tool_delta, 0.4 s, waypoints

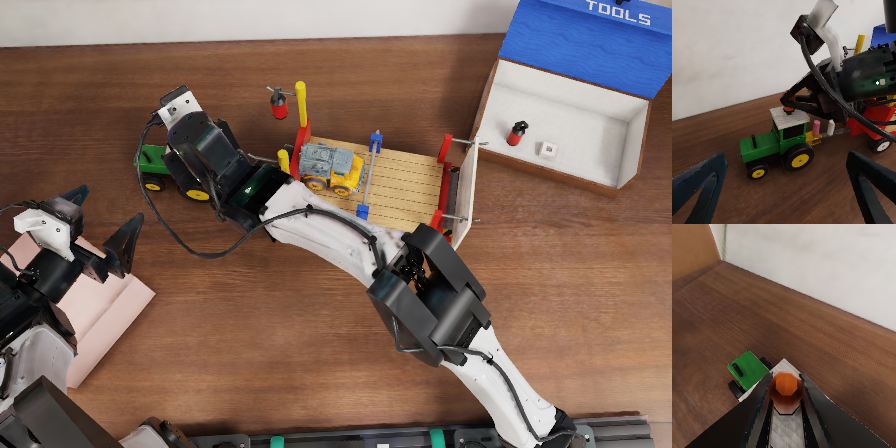R -231 740 433, -55 46 69, 78 0 62, 20. L -309 707 298, 45 17 88, 89 0 -45, 89. Camera 898, 0 93 36, 100 0 0

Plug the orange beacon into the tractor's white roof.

R497500501501499500493 L500500500500500500501
